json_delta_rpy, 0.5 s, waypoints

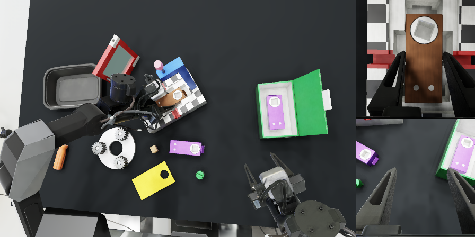R 261 -258 176, 74 35 -58, 43 -90 0, 55. L 433 -4 43, 31 -56 -77, -87 -49 1, 40. Camera 299 -196 730, 11 22 -97, 2 -97 -22

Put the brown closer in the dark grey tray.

{"right": {"position": {"x": 0.1, "y": 0.0, "z": 0.0}, "rotation": {"roll": -0.1, "pitch": 0.0, "yaw": 0.0}, "grip": 0.60}, "left": {"position": {"x": -9.6, "y": 41.4, "z": 80.1}, "rotation": {"roll": 0.3, "pitch": -7.8, "yaw": 4.2}, "grip": 0.00}}
